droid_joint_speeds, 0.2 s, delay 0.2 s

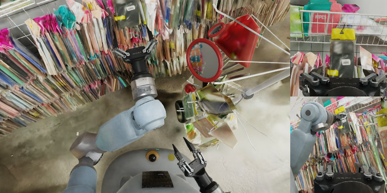R joints -144 72 33 140 27 30 -26, 198 -97 682, 87 50 0, 47 -82 -34, 52. L joints 26 -83 15 -121 -40 41 -79, 573 67 849, 98 18 -3, 19 -98 3, 103. Camera 187 30 1536, 22 -1 -98, -3 -100 0

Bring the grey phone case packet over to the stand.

[0.00, 0.00, 0.00, 0.00, 0.00, 0.00, 0.00, 0.50, -0.23, 0.15, -0.03, 0.25, -0.22, -0.20, 0.09, 0.00]
